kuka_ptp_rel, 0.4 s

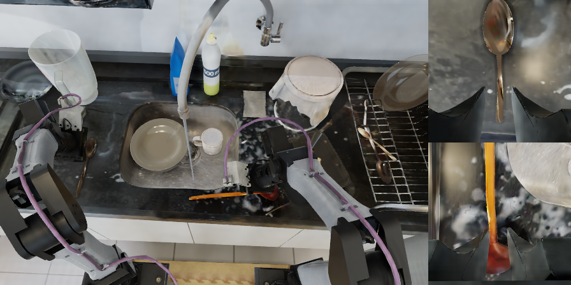R joints 17 86 52 -43 -29 -80, 255 -98 59, 4 53 -85, 98 14 13, 21. L joints 32 100 69 -36 10 32, 324 421 69, 42 6 -90, -2 -100 -7, 30. Camera -32 0 849, 48 1 -88, 4 -100 1

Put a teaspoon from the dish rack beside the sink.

R: PTP_REL {A1 -6.66, A2 -0.71, A3 5.09, A4 -3.47, A5 0.49, A6 4.59}
R: GRIP(20.6)
L: PTP_REL {A1 -4.27, A2 -7.99, A3 -9.56, A4 2.52, A5 1.48, A6 2.66}
L: GRIP(30.5)
